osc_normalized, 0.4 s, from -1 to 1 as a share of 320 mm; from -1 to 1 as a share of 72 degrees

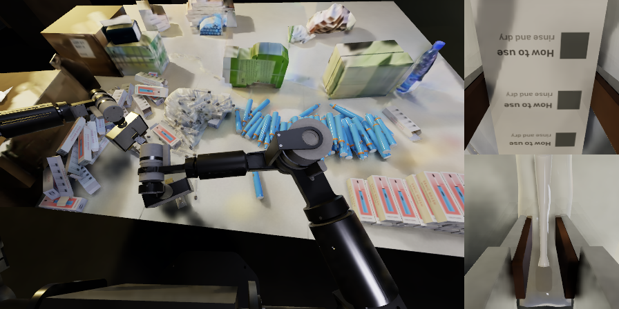R 436 72 19, 28 13 -95, 41 -91 0, 13. L 654 274 25, 0 0 -100, -89 46 0, 49. Base. Head 0 46. Camera 208 -177 686, 52 5 -85, 2 -100 -5

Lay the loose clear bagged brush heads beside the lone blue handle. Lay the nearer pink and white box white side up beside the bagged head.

[0.001, -0.020, 0.137, -0.002, 0.002, 0.000, 1.00, -0.019, -0.011, 0.139, 0.001, 0.002, 0.000, -0.26, 0.000, 0.000, 0.000, 0.000, 0.000]
